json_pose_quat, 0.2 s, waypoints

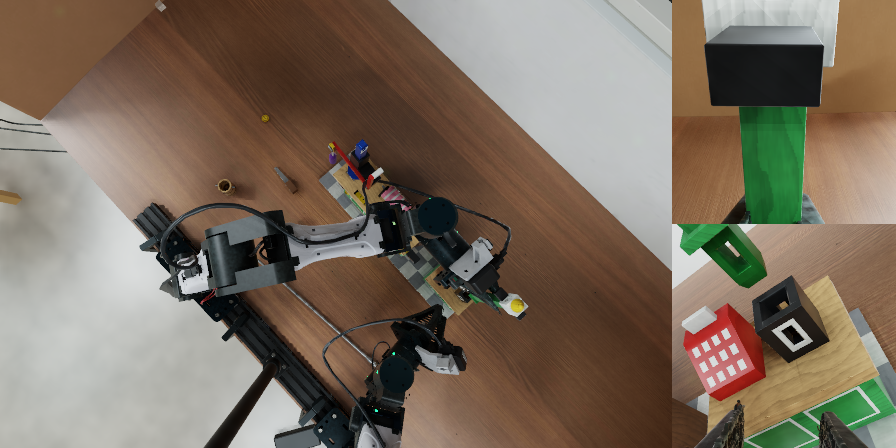R 313 -149 100, 94 1 -34, -19 -81 -55, 29. L 384 -160 246, -5 -100 2, -100 5 -3, 14. Camera 236 56 911, 7 8 -99, 72 -69 -1
{"right": {"position": [0.313, -0.149, 0.100], "rotation": [0.178, -0.781, 0.247, -0.545], "gripper": 0.029}, "left": {"position": [0.384, -0.160, 0.246], "rotation": [0.508, 0.476, -0.514, 0.500], "gripper": 0.014}}

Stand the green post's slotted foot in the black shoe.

{"right": {"position": [0.313, -0.150, 0.100], "rotation": [0.177, -0.779, 0.250, -0.547], "gripper": 0.030}, "left": {"position": [0.386, -0.162, 0.227], "rotation": [0.511, 0.489, -0.511, 0.488], "gripper": 0.000}}
